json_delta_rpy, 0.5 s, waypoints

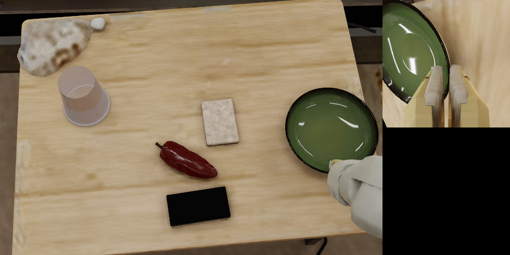R 460 -302 38, 45 -1 -89, -89 4 -45, 14. Camera 159 15 1083, 37 -2 -93, -6 -100 0

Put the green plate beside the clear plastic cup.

{"arm": {"position": {"x": -0.3, "y": -0.3, "z": 0.4}, "rotation": {"roll": -0.2, "pitch": 0.4, "yaw": 0.0}, "grip": 0.00}}
